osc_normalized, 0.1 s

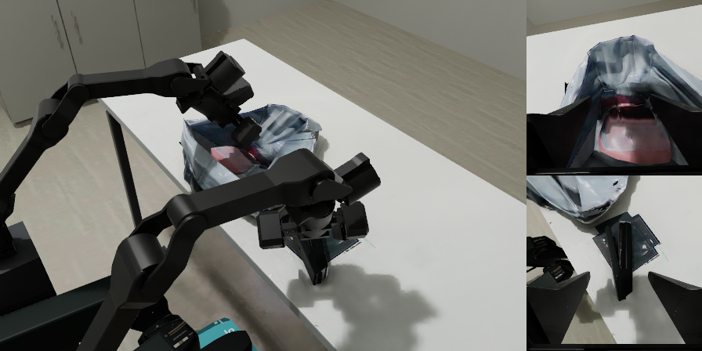R 487 -243 86, 29 35 -89, 85 -52 8, 86. L 582 107 105, 68 8 -73, -1 -99 -12, 86. Camera 58 -688 742, 45 62 -64, 81 -59 0

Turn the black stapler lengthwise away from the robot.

[0.001, 0.001, -0.007, -0.003, 0.005, 0.012, -1.00, 0.000, 0.000, 0.000, 0.000, 0.000, 0.000, -1.00]
